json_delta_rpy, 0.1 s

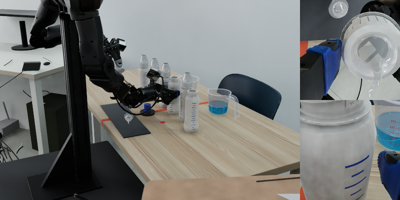R 364 -53 95, 100 8 -4, 8 -100 1, 59. L 177 59 184, 28 -65 -71, 13 -70 70, 38. Camera -270 -1127 508, 42 84 -34, 90 -45 0

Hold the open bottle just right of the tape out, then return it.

{"right": {"position": {"x": -0.3, "y": -0.4, "z": -0.6}, "rotation": {"roll": 0.0, "pitch": 0.4, "yaw": 0.1}, "grip": 0.57}, "left": {"grip": 0.23}}
